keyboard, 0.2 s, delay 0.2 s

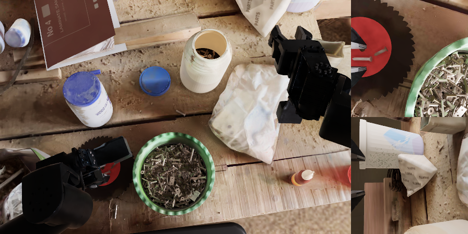R 247 631 382, 3 50 86, -100 0 3, 44. L -196 860 107, 16 98 7, 37 1 -93, 26. Camera 898, 0 96 29, 100 0 0

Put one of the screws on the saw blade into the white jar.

L> a1 f5 x1
